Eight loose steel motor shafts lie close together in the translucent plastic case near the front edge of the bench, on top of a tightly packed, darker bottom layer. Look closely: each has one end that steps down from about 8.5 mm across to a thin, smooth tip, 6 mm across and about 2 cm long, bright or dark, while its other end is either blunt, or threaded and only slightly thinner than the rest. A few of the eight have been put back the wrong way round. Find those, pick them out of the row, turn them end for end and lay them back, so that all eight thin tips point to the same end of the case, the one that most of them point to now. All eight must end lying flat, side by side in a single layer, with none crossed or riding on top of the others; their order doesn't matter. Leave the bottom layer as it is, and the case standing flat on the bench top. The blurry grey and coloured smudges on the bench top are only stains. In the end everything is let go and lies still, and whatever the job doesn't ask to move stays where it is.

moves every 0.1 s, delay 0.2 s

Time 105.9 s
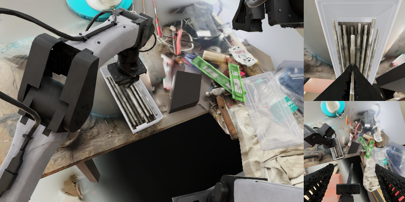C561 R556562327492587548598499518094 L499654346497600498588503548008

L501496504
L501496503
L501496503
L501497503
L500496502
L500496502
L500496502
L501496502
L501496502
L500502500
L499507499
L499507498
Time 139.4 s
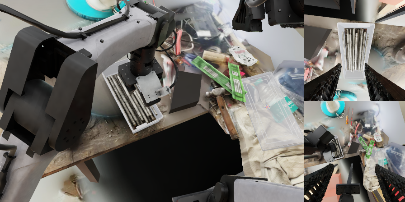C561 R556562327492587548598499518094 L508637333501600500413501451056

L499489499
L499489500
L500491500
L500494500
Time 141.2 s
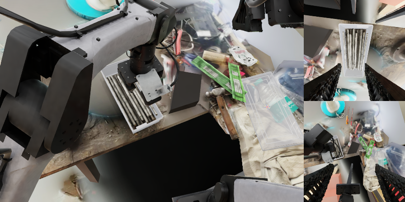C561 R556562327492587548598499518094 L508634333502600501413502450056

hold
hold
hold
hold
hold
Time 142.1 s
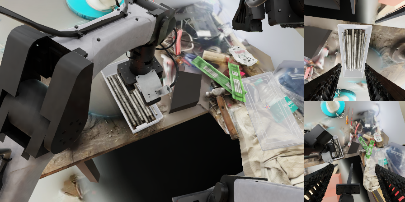C561 R556562327492588548598499518094 L507635332501600500413501450056

done
